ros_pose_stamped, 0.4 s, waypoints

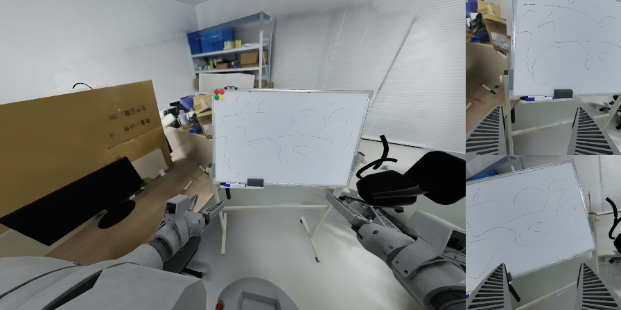R 364 -245 278, 94 3 -34, -8 -95 -30, 119. L 358 228 221, 90 -13 -42, -11 -99 7, 119. Base. Head 12 36. Camera 49 37 674, 79 20 -58, 19 -98 -8
right_pose: {position: {x: 0.3638, y: -0.2453, z: 0.2784}, orientation: {x: -0.809, y: 0.118, z: -0.567, w: 0.101}}
right_gripper: {position: 0.1187}
left_pose: {position: {x: 0.3576, y: 0.2279, z: 0.2207}, orientation: {x: 0.843, y: -0.027, z: 0.533, w: 0.061}}
left_gripper: {position: 0.1187}
base: {forward: 0.0000, left: 0.0000, turn_left: 0.000}
head: {pan: 0.204, tilt: 0.626}

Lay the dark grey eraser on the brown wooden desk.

right_pose: {position: {x: 0.3639, y: -0.2452, z: 0.2786}, orientation: {x: -0.809, y: 0.118, z: -0.567, w: 0.101}}
left_pose: {position: {x: 0.4756, y: 0.1506, z: 0.1460}, orientation: {x: 0.856, y: -0.055, z: 0.505, w: 0.096}}
base: {forward: -0.0003, left: 0.0000, turn_left: 0.000}
